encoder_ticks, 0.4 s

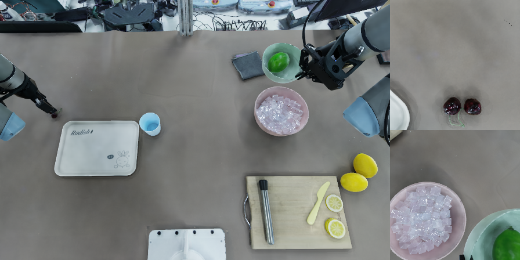R joints 61 -73 111 -80 128 -83, 557 -353 281, 21 21 -95, 67 68 30, 4. L joints -60 -107 -79 -112 -128 -173, 585 531 65, 0 0 -100, 73 69 0, 76. Camera 198 -31 823, 34 -1 -94, -2 -100 0
2741,1218,3313,1136,3500,1103,4,1368,831,1145,778,595,77,76

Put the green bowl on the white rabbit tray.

2653,1337,3214,1139,3439,1125,0,1368,831,1145,778,595,77,76
